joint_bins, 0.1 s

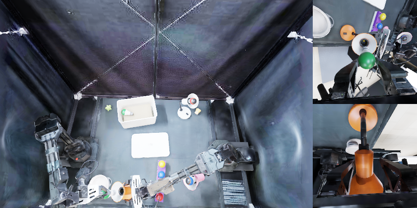R joints 24 35 -28 -16 45 -156, -233 145 160, -8 63 -77, -99 -14 -1, 61. L joints -65 -14 13 32 82 -174, -241 222 289, 8 -55 -83, 28 -78 55, 41. Camera -219 6 1230, 44 -1 -90, 2 -100 3

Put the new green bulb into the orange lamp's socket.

128 128 128 128 128 128 255 128 128 128 128 128 128 1
